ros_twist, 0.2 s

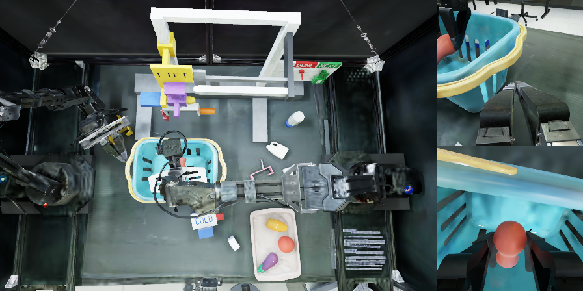R 27 84 100, 26 3 -97, -16 99 -1, 36. L 81 260 100, -84 -49 -22, -51 86 0, 0. Camera 1 -1 899, 14 -3 -99, 0 -100 3

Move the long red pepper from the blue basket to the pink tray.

right_twist: {linear: {x: -0.054, y: -0.071, z: 0.171}, angular: {x: -0.01, y: -0.01, z: 0.03}}
right_gripper: {position: 0.000}
left_twist: {linear: {x: 0.000, y: 0.000, z: 0.000}, angular: {x: 0.00, y: 0.00, z: 0.00}}
left_gripper: {position: 0.000}
